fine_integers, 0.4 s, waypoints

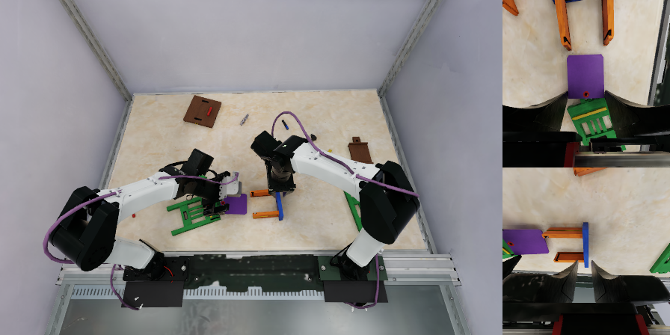R 223 -87 89, 17 2 -99, 6 -100 -1, 26. L 212 98 42, 1 -63 -78, -100 0 -2, 77. Camera -108 -19 862, 48 3 -88, 0 -100 -3
22322,-8739,8941,-31152,-972,-2683,2643,21224,9834,4209,18258,-18378,6660,7717

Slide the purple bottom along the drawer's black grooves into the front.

22402,-9147,10967,-30967,-1330,-2769,5970,20473,9401,4002,18792,-17897,6721,6530
